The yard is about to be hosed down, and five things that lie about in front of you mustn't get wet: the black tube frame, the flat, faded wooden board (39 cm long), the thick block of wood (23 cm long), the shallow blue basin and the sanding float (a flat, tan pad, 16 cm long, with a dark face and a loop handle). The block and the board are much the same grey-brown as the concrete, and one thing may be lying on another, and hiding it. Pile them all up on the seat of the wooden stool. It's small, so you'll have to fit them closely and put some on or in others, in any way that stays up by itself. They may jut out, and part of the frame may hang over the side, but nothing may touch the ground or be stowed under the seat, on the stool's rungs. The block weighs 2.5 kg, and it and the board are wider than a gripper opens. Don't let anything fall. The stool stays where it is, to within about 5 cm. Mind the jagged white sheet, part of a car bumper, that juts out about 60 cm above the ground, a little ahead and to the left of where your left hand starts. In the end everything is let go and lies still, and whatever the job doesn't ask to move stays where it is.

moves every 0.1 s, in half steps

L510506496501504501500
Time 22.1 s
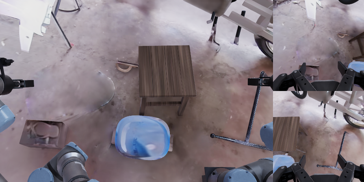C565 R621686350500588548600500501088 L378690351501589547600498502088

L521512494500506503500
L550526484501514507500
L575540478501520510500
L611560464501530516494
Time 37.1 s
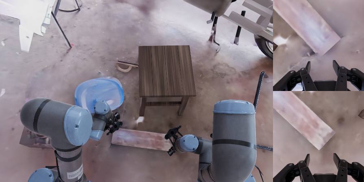C565 R552818303494600508580500560068 L457824338506600495424501435065

R499604487496494498500 L507546490496512501500
R500576492 L503538494497508500500
R500550494 L503526497
R500530497 L501516499
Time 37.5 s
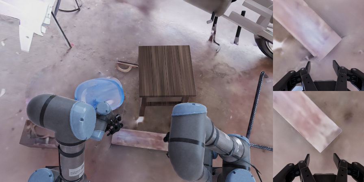C565 R552828302495600507579500561068 L458829338506600493421500438065

R499516499 L501508499
R500508500 L501504499
hold
hold
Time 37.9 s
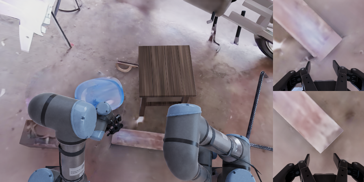C565 R552829302495600506579500562068 L458829337506600493421500439065

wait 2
R496508504 L501508501
R493514507 L500516503
R493526507 L501526501
R493534507 L501536501
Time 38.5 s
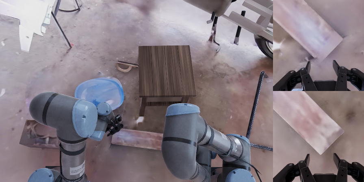C565 R552830302495600506579500562068 L458831337506600493421500439065

R493542507 L503542497
R493546507 L504546496
R494542508 L506542492
R493538510 L507538490
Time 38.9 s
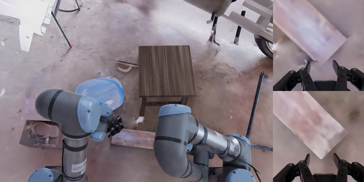C565 R551835303495600506579500562068 L458836337506600493421500439065

R493526510500502500484 L507526490500498500487
R493518510500502500484 L506518492500498500487
R495510507500502500477 L505510493500498500480
R498506504500500500477 L502506496500500500480
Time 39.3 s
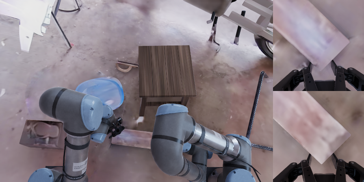C565 R550839304495600506579500561056 L459839336506600493421500439053

R500504503501500499486 L501502499500500500490
R500502500501500499493 L500502497500500500493
hold
hold
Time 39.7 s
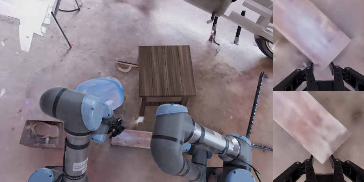C565 R550839304495600507579500561046 L459839336506600493421500439045

hold
hold
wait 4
R499498501500500500494 L501500499500500500495
R497498500500500500494 L501498499500500500495
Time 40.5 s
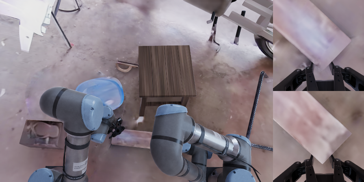C565 R550839304495600507579500561046 L459839336506600493421500439045

R496496501500500500488 L501498499500500500489
R496494501500500500488 L501496499499500501489
R493492501500500503481 L503494497500500500483
R491490502500500503482 L503492497500500500483
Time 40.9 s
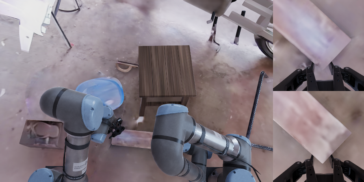C565 R551839304496600507579499561044 L459839336505600493421500439042

R489488502500500503460 L504488499500500500460
R489484502500500503460 L506484500500500500460
R489476502501500501460 L506478500500500500460
R489470502 L506470497
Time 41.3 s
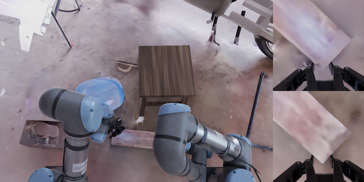C565 R550838304496600506579499561043 L459838336505600493421499439042

R489466502 L506466497
R489464502 L506464497
R489468502 L506470497
R489472502 L506474497
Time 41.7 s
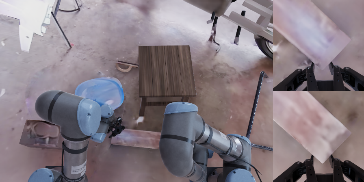C565 R551834304497600506579499561043 L459834336504600493421499439042

R489480502 L506482497
R489484502 L506488497
R489490502 L506492497
R489492502 L506494497
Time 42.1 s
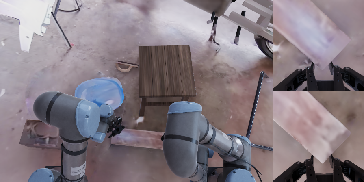C565 R551832304497600507579499561043 L459832336504600493421499439042

R489494502 L504496499
R489494502 L504496499
R489494502 L504496499
R489496502 L504496499
R489496502 L504498499
R489496502 L506498497
R489496502 L506498497
R490496504 L504498499
R490496504 L504498499
R491486502 L510488499
R493476504 L513478499
R503452506 L521454502
R511432509 L530434503
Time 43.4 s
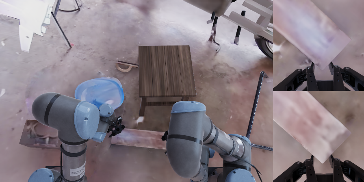C565 R551830304497600507579499561043 L460830336504600493421499439042

R522402512501498504490 L539404505500498497490
R532378514 L549380504
R545348516 L561350504
R554326518501496504490 L571326506500496497490
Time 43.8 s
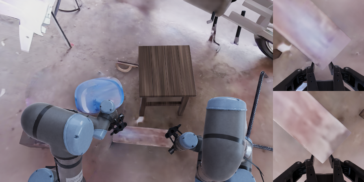C565 R555819306496600507579499561043 L463820337504600493421499438042

R563308518 L579308506
R570296520 L582294506
R574290519500496503490 L586288505500496497490
R576286520 L588284504
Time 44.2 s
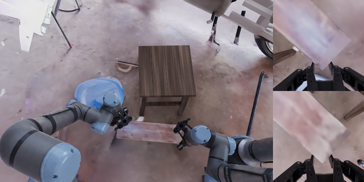C565 R564794308496600507578499562043 L472794338504600493422499437042

R577280522500496503490 L587284507
R580280525 L590284507500496497490
R584284532501496504490 L593288515
R585288539 L594290522
